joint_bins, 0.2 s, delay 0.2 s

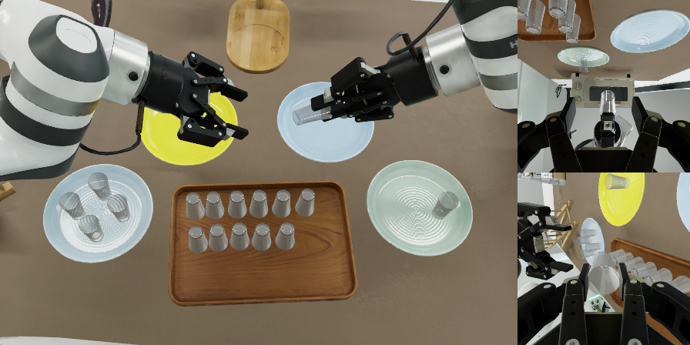R joints 26 -1 -10 -130 68 118 -31, 464 -81 199, -9 85 -53, 7 -52 -85, 33. L joints -39 -8 7 -137 -78 134 -65, 445 42 196, 7 -84 -55, 100 8 0, 68. Camera -16 3 850, 49 1 -87, 6 -100 2

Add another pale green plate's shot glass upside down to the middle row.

127 137 128 130 145 116 116 1 130 138 132 131 109 110 146 197
